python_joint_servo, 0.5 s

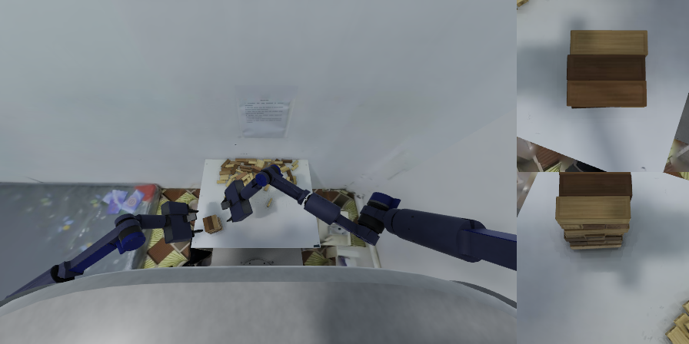R joints -60 98 34 -62 47 65 -65, 291 136 184, -18 55 -82, 95 32 0, 82. L joints 89 60 -46 -110 -31 58 27, 245 261 185, 17 -47 -87, -94 -34 0, 82. Base. Head 0 63. Camera 94 -1 964, 45 -1 -89, -1 -100 1
right.servo_j([-1.046, 1.716, 0.600, -1.079, 0.827, 1.131, -1.140])
right.gripper.move(0.082)
left.servo_j([1.553, 1.047, -0.807, -1.924, -0.534, 1.012, 0.465])
left.gripper.move(0.082)
base.move(0.000, 0.000, 0.000)
head.move(0.000, 1.098)

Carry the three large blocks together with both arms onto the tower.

finish()
